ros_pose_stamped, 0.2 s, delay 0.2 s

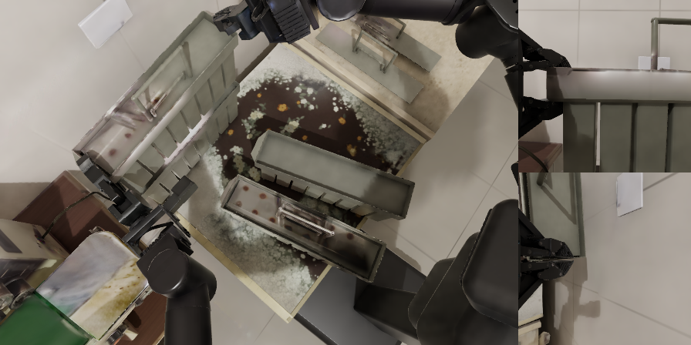R 746 -180 417, 74 -4 -67, -5 -100 1, 4. L 748 250 385, 99 -11 1, 1 -2 -100, 42. Camera 341 192 1065, 16 -21 -96, -79 -62 0
right_pose: {position: {x: 0.7455, y: -0.1795, z: 0.4168}, orientation: {x: 0.914, y: -0.021, z: 0.405, w: 0.014}}
right_gripper: {position: 0.0043}
left_pose: {position: {x: 0.7485, y: 0.2505, z: 0.3850}, orientation: {x: -0.473, y: 0.520, z: -0.533, w: 0.471}}
left_gripper: {position: 0.0420}

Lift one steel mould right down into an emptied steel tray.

right_pose: {position: {x: 0.7463, y: -0.1785, z: 0.4101}, orientation: {x: 0.917, y: -0.019, z: 0.399, w: 0.016}}
right_gripper: {position: 0.0000}
left_pose: {position: {x: 0.7527, y: 0.2499, z: 0.3838}, orientation: {x: -0.475, y: 0.521, z: -0.532, w: 0.468}}
left_gripper: {position: 0.0000}
